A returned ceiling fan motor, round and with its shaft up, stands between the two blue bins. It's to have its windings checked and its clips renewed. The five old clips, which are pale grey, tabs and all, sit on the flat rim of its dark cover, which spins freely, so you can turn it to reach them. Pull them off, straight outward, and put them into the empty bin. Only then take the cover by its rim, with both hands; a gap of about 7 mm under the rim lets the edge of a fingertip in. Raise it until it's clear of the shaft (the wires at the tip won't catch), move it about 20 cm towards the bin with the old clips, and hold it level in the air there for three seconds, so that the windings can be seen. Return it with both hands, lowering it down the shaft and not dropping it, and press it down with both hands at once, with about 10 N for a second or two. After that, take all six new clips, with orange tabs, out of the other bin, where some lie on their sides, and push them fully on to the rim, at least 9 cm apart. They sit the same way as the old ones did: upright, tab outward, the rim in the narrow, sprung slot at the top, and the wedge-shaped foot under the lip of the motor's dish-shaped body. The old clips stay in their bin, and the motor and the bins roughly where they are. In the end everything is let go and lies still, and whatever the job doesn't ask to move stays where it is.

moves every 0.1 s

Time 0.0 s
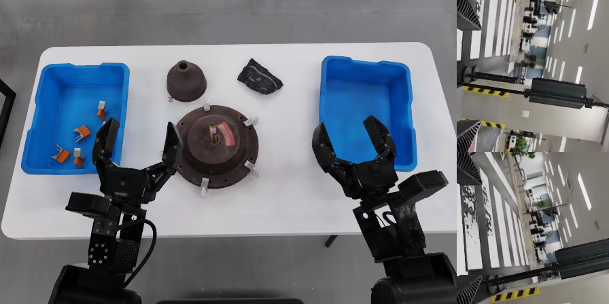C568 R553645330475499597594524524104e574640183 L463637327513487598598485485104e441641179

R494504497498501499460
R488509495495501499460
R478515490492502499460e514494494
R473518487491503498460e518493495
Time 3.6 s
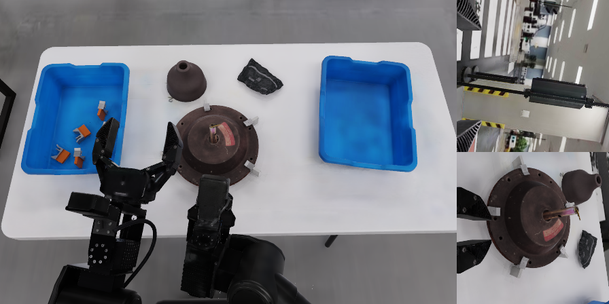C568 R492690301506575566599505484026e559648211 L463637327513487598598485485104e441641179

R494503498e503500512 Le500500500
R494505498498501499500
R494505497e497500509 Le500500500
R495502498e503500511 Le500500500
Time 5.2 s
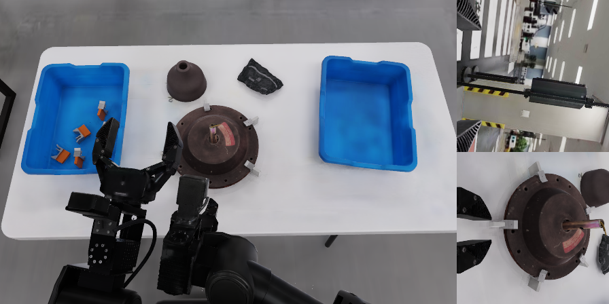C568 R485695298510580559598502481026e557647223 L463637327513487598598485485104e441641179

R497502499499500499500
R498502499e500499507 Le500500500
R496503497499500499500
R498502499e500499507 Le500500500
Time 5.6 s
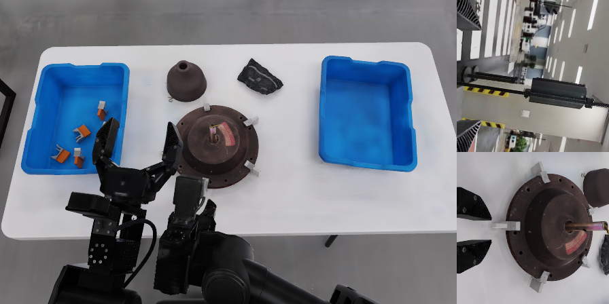C568 R484696297511581558598501481026e556647226 L463637327513487598598485485104e441641179

R496502498498500500500
R498501499
hold
hold
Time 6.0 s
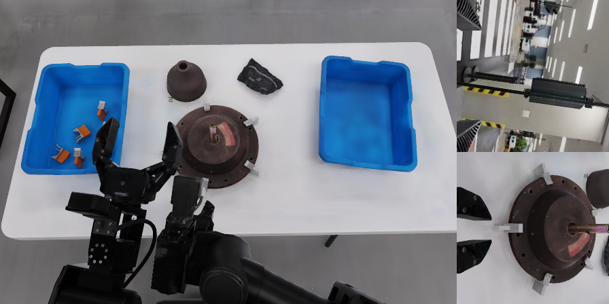C568 R483697297510582557598501481026e556647227 L463637327513487598598485485104e441641179

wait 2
R504501502500498500500
R508501505500495500500
R517501510501489500500
R523501513501485500500
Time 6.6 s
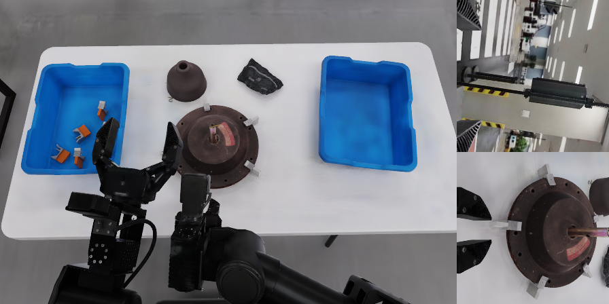C568 R487698298503582557600501493026e564646230 L463637327513487598598485485104e441641179

R529501516501483499500
R528500517501482500500
R529500518501482500500
R529500517501482500500
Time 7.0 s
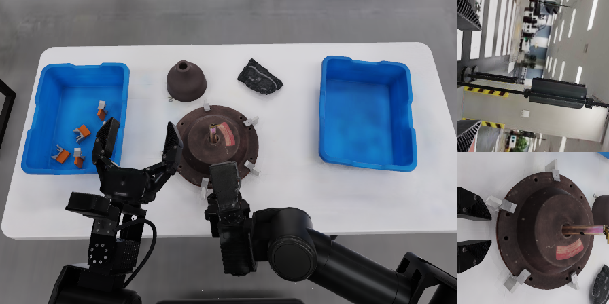C568 R498699304488582555598501520026e583640236 L463637327513487598598485485104e441641179

R530498516501482500500e541479511
R531497514501481499500e539477510
R531495514501482499500
R531494514502482500500
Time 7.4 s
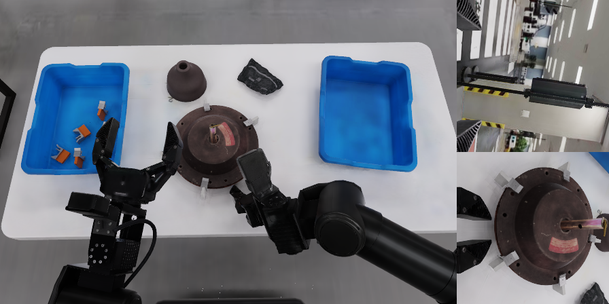C568 R508699307474582551590501544026e597632240 L463637327513487598598485485104e441641179

R531494514502482500500
R531496511501483499500
R519497507500490499500
R516499505500490499500
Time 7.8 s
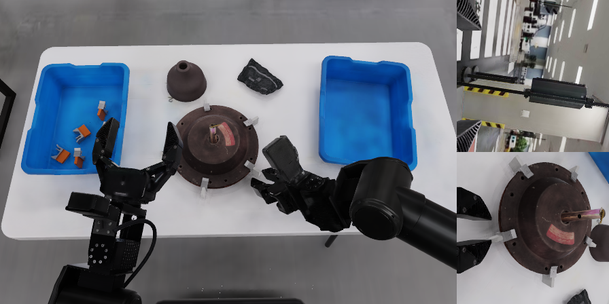C568 R519697312462582544577501564026e609620243 L463637327513487598598485485104e441641179

R514500504500487500500
R520500508501490498500
R510500504500494499500
R505504503500493500500
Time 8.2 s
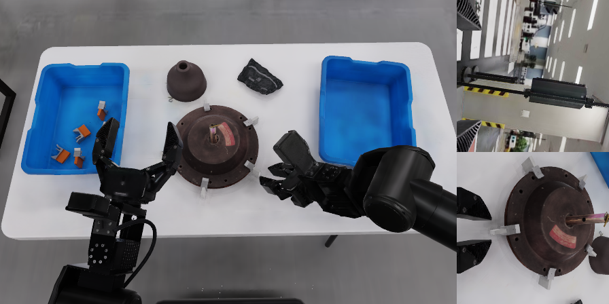C568 R524697314457582538567501574026e612615245 L463637327513487598598485485104e441641179

R503507504500491500500
R504508504500492499500
R502506503500493499500
R499506502500494500500
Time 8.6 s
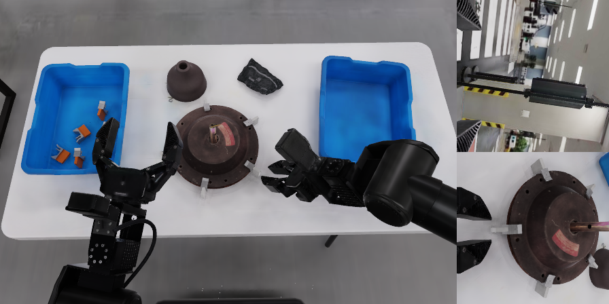C568 R524700316453582533558500581026e612614247 L463637327513487598598485485104e441641179

R497506502500495500500
R497507501500496500500
R498504501
hold
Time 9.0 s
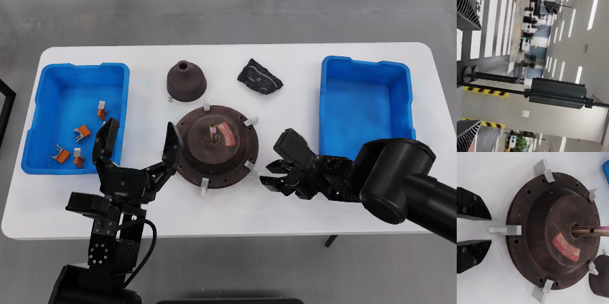C568 R524702316452582532555500584026e611614248 L463637327513487598598485485104e441641179

hold
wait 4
R497505502
R495510504
R493515504
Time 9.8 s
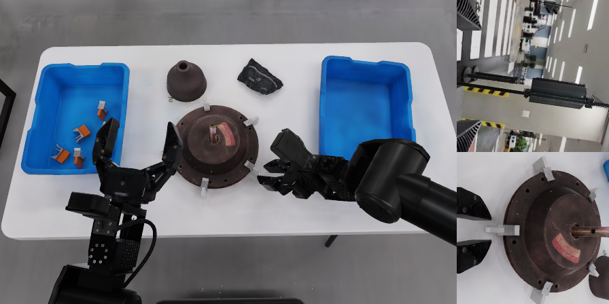C568 R522704318452582532554500584026e610615249 L463637327513487598598485485104e441641179

R492517505500501500500
R494514503
R497510501
R499505500499501500474
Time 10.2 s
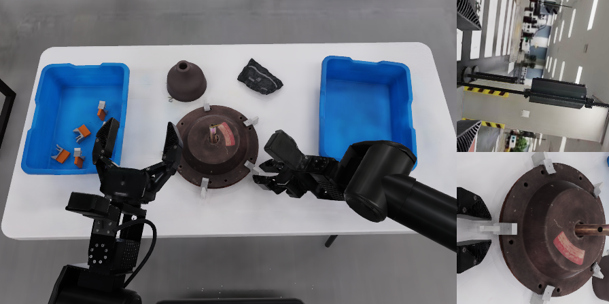C568 R520709319452582532555500583021e606618250 L463637327513487598598485485104e441641179

R499502499499500500474
R501501499500500500483
R501500500500500500494
R501500500500500500494
R501501500500500500494
R504501498
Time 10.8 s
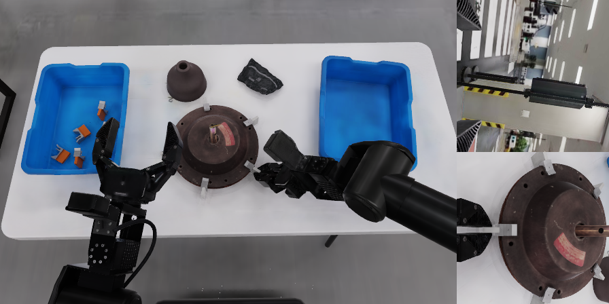C568 R520709319451581532555500583007e606618250 L463637327513487598598485485104e441641179

R507500495
R512499491
R515498489500501500494
R515485494500506500494
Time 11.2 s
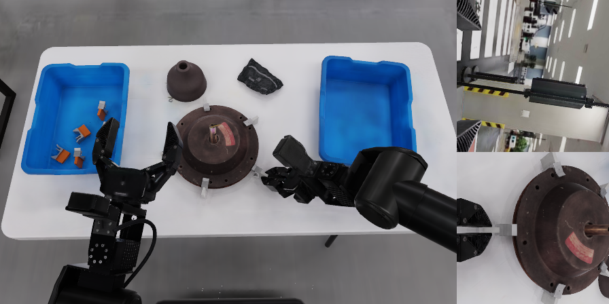C568 R525708316453582533557500582007e610616247 L463637327513487598598485485104e441641179

R514473500500510500494
R517472514501510500494
R521480521500509500494
R524483525500509500494
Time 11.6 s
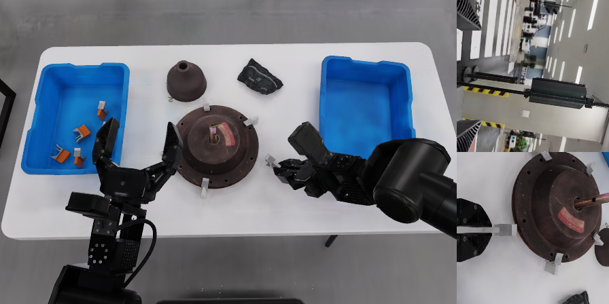C568 R532699320457582538568501574007e614612245 L463637327513487598598485485104e441641179

R525484528501509500494
R526486528501510500494e502498499
R526487528501510500494e501500500
R516491518501506500494
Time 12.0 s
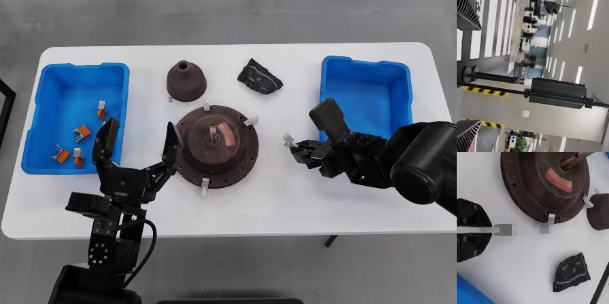C568 R542694331463582544576500565007e615611246 L463637327513487598598485485104e441641179

R516491518500506500494
R521489522500508500494
R525485530501509500494
R516490519501506500494
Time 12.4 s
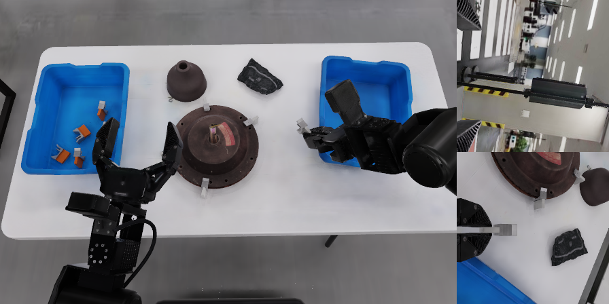C568 R549691338467582546582501557007e615610247 L463637327513487598598485485104e441641179

R517493520501507500494
R521496523500508500494
R526494529500509500494
R516495519500506501494
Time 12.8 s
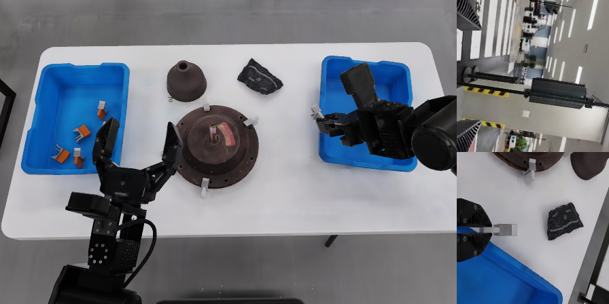C568 R558689347473582550588500548007e614609250 L463637327513487598598485485104e441641179

R516498519501506501494
R520501523500508500494
R526500528500510500494
R517498520501506500494
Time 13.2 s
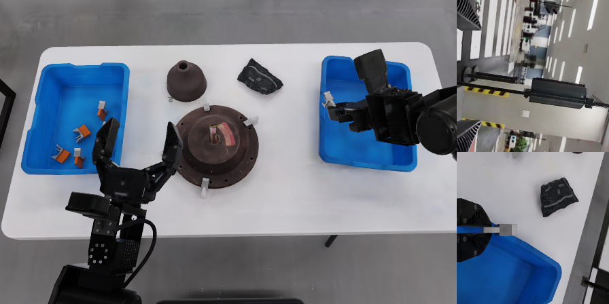C568 R566689356478582553592500538007e611610253 L463637327513487598598485485104e441641179

R516504518501506500494
R518510522500508500494
R523513525500509500494
R515508517501506501494
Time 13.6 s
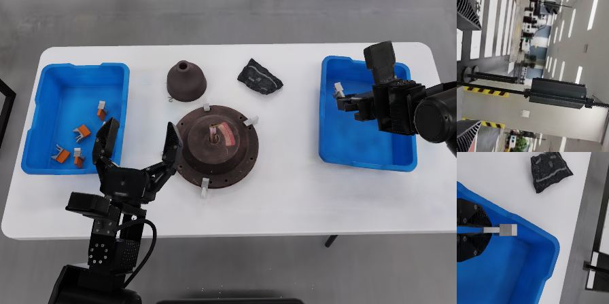C568 R574693364484582555596500529007e607611257 L463637327513487598598485485104e441641179

R512515513500505500494
R512524516500505500494
R511524514500505500494
R507527509499503500494
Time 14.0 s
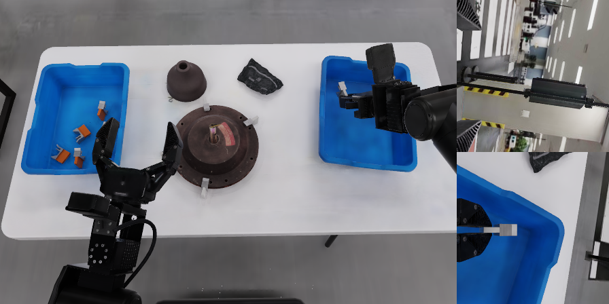C568 R578700369487582556597500523007e602614260 L463637327513487598598485485104e441641179

R501532506
R499524502e482510505
R501514500
R500509502
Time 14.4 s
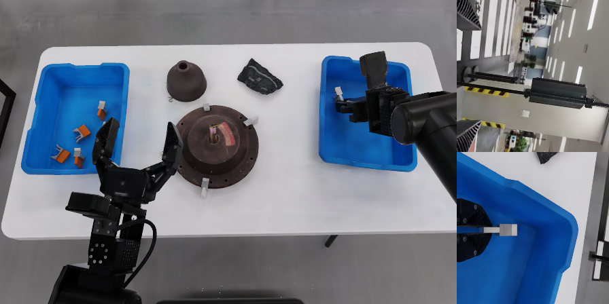C568 R578710371487582556598500522007e595617263 L463637327513487598598485485104e441641179

R500506501500501501515
R500502500500500500515
R499499501501500500513
R499500501501500500505
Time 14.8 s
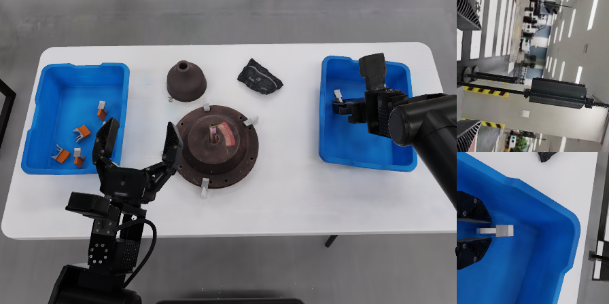C568 R578711371487582556598500522020e594617263 L463637327513487598598485485104e441641179

hold
hold
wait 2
R501492498
R501484497
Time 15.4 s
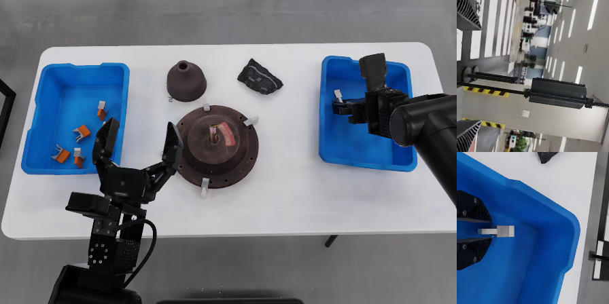C568 R578709371487582556598500522020e595617262 L463637327513487598598485485104e441641179

R500471496
R496463493
R491460493
R487462492
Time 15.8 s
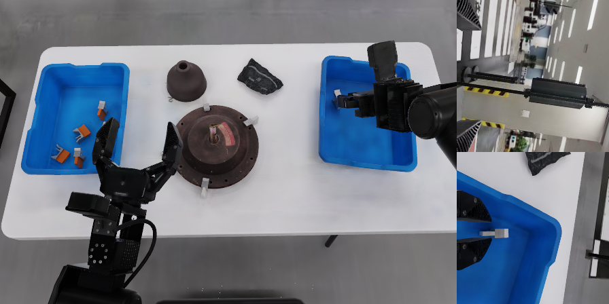C568 R577697368488582556598500521020e603614258 L463637327513487598598485485104e441641179

R487470493
R491477496
R495489497
R499496499
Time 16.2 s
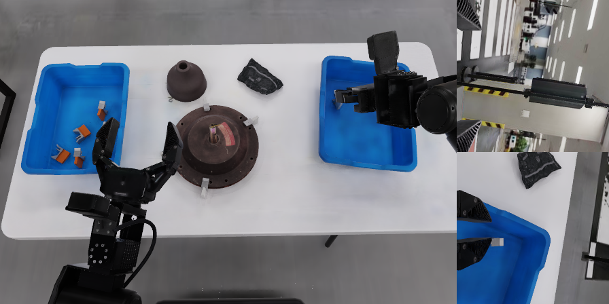C568 R573688366487581557598500522020e606613257 L463637327513487598598485485104e441641179

hold
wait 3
R494501495
R487502491
R477503484499501500500
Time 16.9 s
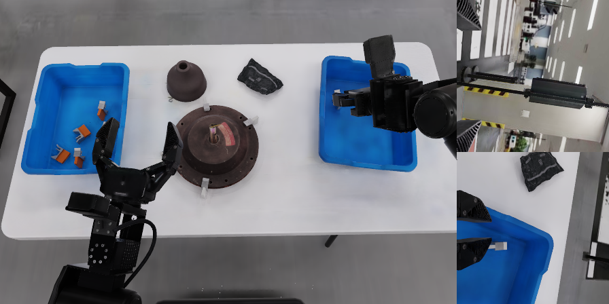C568 R570688363489582556598499521020e606614255 L463637327513487598598485485104e441641179

R471503479
R471503480
R473503480500500501500
R471502480
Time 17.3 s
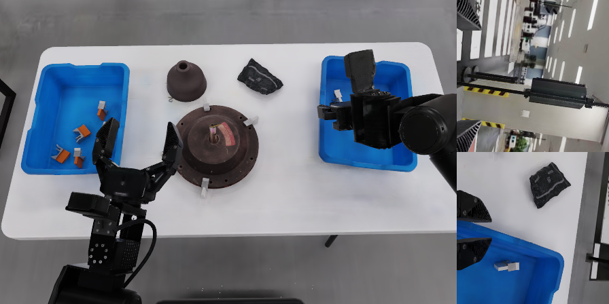C568 R560689355489582556598500519020e605619251 L463637327513487598598485485104e441641179

R467503478500501501500
R479502487
R479502486
R477501483
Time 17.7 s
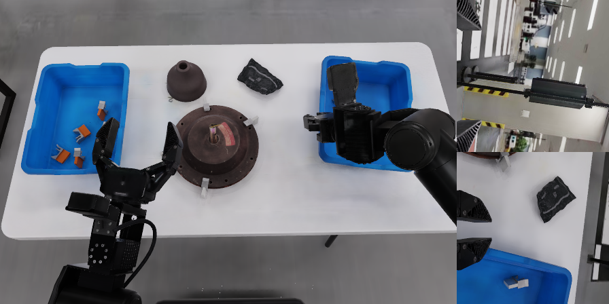C568 R551690348490582556598500518020e603623248 L463637327513487598598485485104e441641179

R467503476500500501500
R480502486e491513491
R479502486e490513491
R476501482501502500500
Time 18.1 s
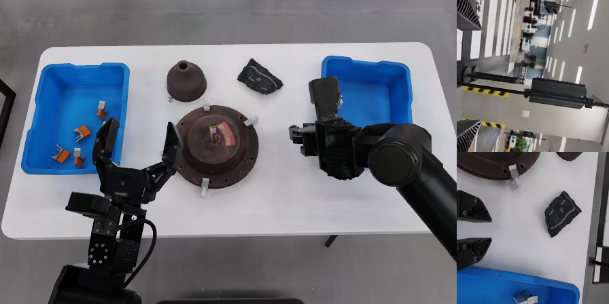C568 R542691341491582557599499517020e600628244 L463637327513487598598485485104e441641179

R468503476
R479503484
R480503485499500501500
R476502481
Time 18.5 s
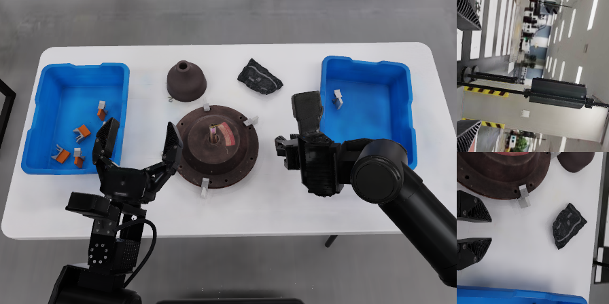C568 R534692334492582557599499515020e596632241 L463637327513487598598485485104e441641179

R466504475500501501500
R479503484
R479503484
R477502482
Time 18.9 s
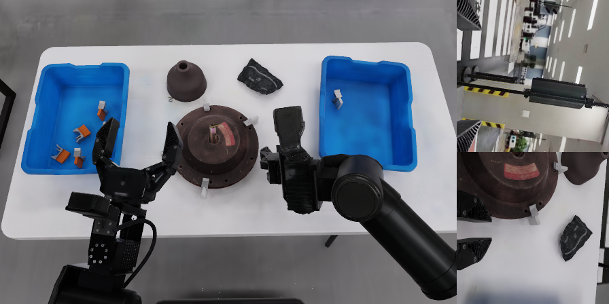C568 R525692327493581557599499514020e591636238 L463637327513487598598485485104e441641179

R467504475499500501500
R480503484
R480502485
R476502482501501500500
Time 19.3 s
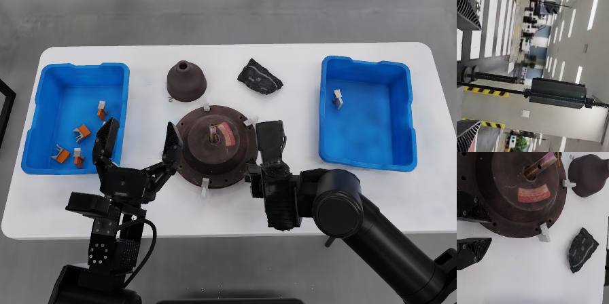C568 R516693320493582557599499513020e586639235 L463637327513487598598485485104e441641179

R466504474500501501500
R479503483
R480502484
R477502482
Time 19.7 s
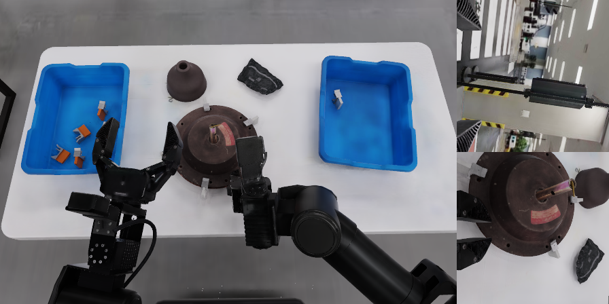C568 R509694314494581558599499511020e581642232 L463637327513487598598485485104e441641179

R467503474499500501500
R480502484
R480502485
R477502483500502500500
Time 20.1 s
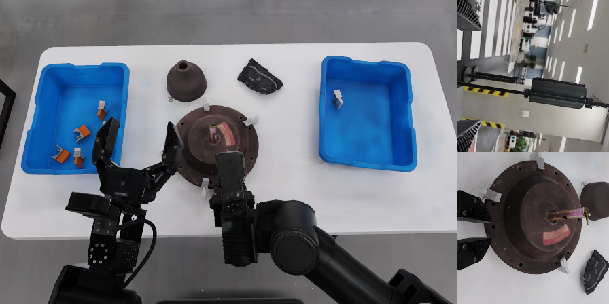C568 R499695306494582557600500510020e575645228 L463637327513487598598485485104e441641179

R471504477
R480504483
R485506489
R486507493
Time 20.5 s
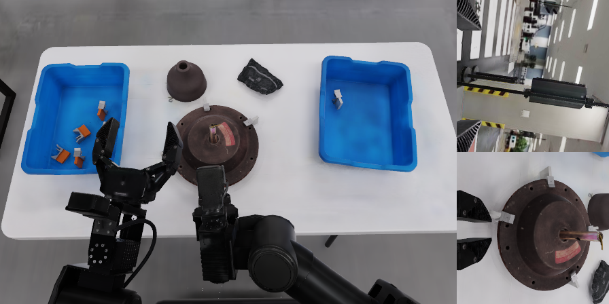C568 R492696301495582557600500509020e569646226 L463637327513487598598485485104e441641179

R486507493500501500500
R489506494
R490506494
R494504496
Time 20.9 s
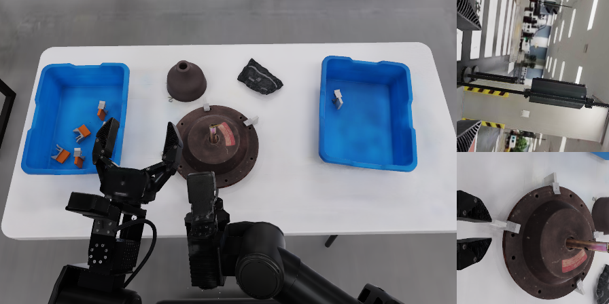C568 R488699299495582557600500508020e565647225 L463637327513487598598485485104e441641179

R495504499
R496506502
R496506503
R496506503e500499508
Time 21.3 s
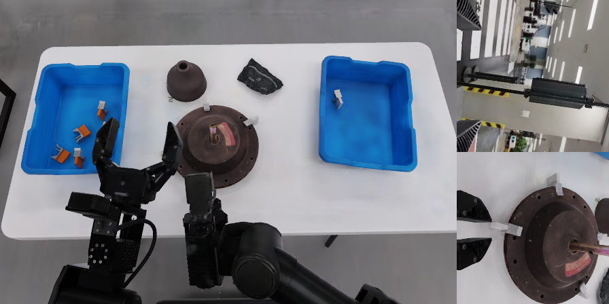C568 R487701299495582557600500508020e565647225 L463637327513487598598485485104e441641179

R497503501e501499507
hold
hold
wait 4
R499505504
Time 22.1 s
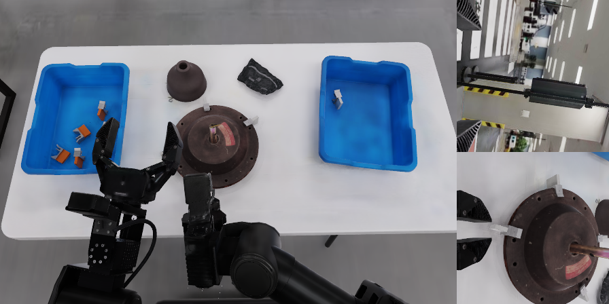C568 R486702299495582557600500508020e565646227 L463637327513487598598485485104e441641179

R498510507
R497514510
R496516511
R506512508
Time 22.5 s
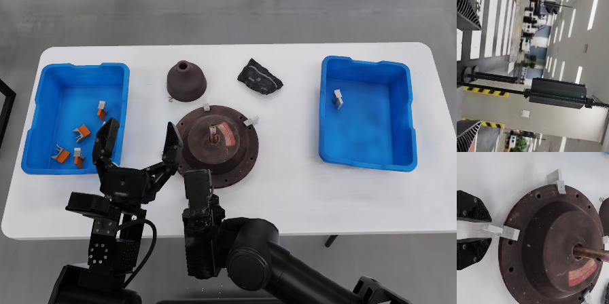C568 R485708303495582557600500508020e565646229 L463637327513487598598485485104e441641179

R515507504
R526503502500497500500e531495506
R532500502500493500500e542491507
R532498506501486500500
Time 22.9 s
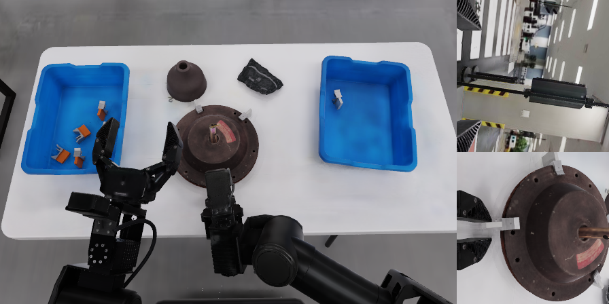C568 R496710303490582556599500517021e576643231 L463637327513487598598485485104e441641179

R526497506501482500500
R526497511501482500500
R524497511501481500500
R524498513501481499500
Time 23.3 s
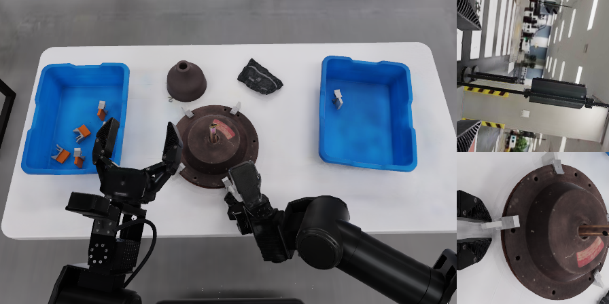C568 R506710306474582551590501543021e593635237 L463637327513487598598485485104e441641179

R523498514501481499500
R522498516501480500500
R522498517501480499500
R522499519501481499500
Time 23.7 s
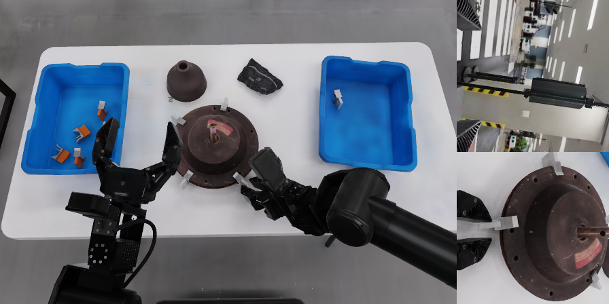C568 R514709312460582542573501568021e603625244 L463637327513487598598485485104e441641179

R520499520501482499500
R520500521501482499500
R518500522501481499500
R517501523500481499500
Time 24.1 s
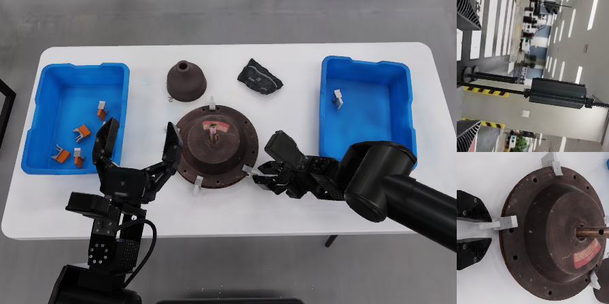C568 R520709320450581529551501586021e606618251 L463637327513487598598485485104e441641179

R515500524500481499500
R512500526501481499500
R510501526501482499500
R508501521500486499500
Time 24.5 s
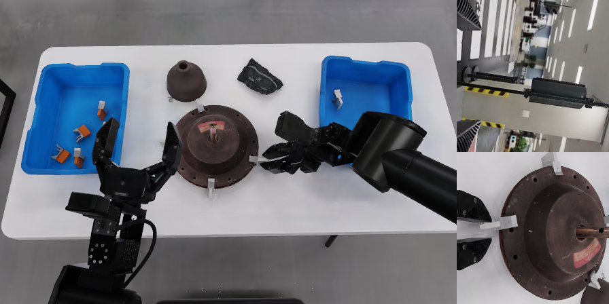C568 R525709329444582515526501597021e603614259 L463637327513487598598485485104e441641179

R506501517500490499500
R503501509500494500479
R501501503500499500479
R500501500500500500487
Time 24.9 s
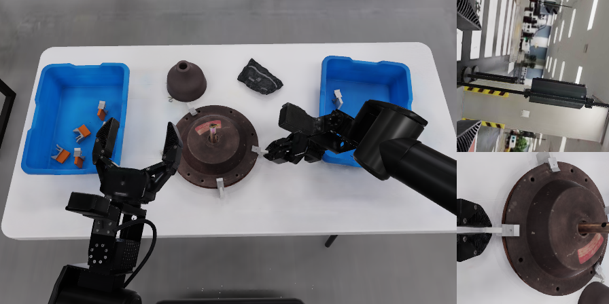C568 R526709332443582511519500598006e600613262 L463637327513487598598485485104e441641179

R499500499500500500494
R499500499500500500494
R499500499500500500494
R502500499
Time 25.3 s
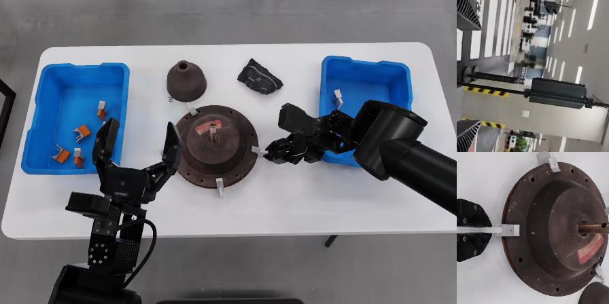C568 R526709332443582511519500598006e600613262 L463637327513487598598485485104e441641179

R505500499
R511500498
R516500497
R516493497
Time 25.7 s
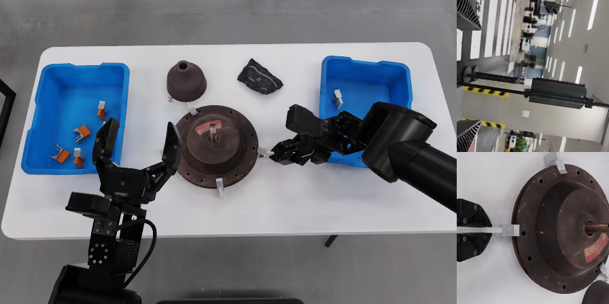C568 R531709331443582511520500598006e603612260 L463637327513487598598485485104e441641179

R512485497e512496492
R508480499e511495493
R504480500
R501488500
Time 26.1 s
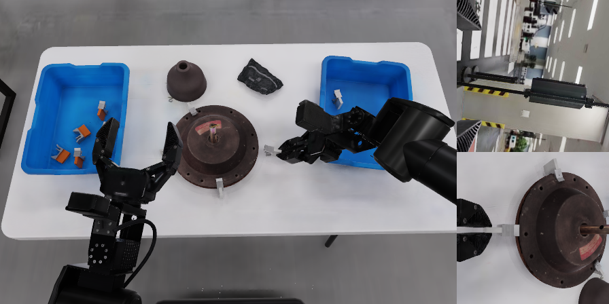C568 R534702330443582511519500598006e607610258 L463637327513487598598485485104e441641179

R500495502
hold
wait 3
R509492505500502500494
R517486510500505500494
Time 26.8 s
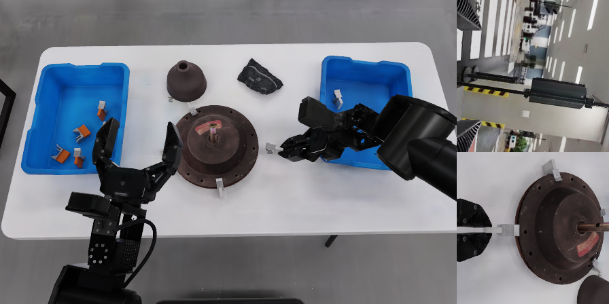C568 R536700331444582512521501598006e608609257 L463637327513487598598485485104e441641179

R531476518501510500494
R538469521501513500494
R538475522501512499494
R532484520501509500494
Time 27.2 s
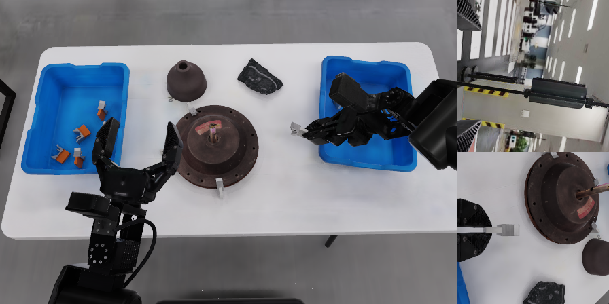C568 R549690339446582521537500593006e614603255 L463637327513487598598485485104e441641179

R531490517500509500494
R534494518500510500494
R533498519500509500494
R535501518500509499494
